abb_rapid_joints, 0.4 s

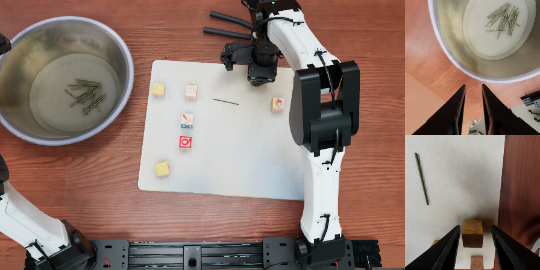R joints 12 137 112 -65 0 -73, 450 -166 30, -1 -1 -100, 99 -12 -1, 51. L joints 29 113 111 -81 0 69, 348 443 195, 9 5 -99, -64 -77 -10, 27. Camera 16 -7 856, 31 -1 -95, -1 -100 1
T_ROB_R: MoveAbsJ [11.9,137.1,111.7,-65.4,0.2,-72.6], vmax, fine, tool0;
T_ROB_R: g_MoveTo 51.2;
T_ROB_L: MoveAbsJ [29.2,113.2,111.0,-81.4,-0.2,68.9], vmax, fine, tool0;
T_ROB_L: g_MoveTo 26.7;

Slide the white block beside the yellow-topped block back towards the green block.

T_ROB_R: MoveAbsJ [11.5,136.7,110.0,-64.6,0.0,-72.4], vmax, fine, tool0;
T_ROB_R: g_MoveTo 52.5;
T_ROB_L: g_MoveTo 27.0;
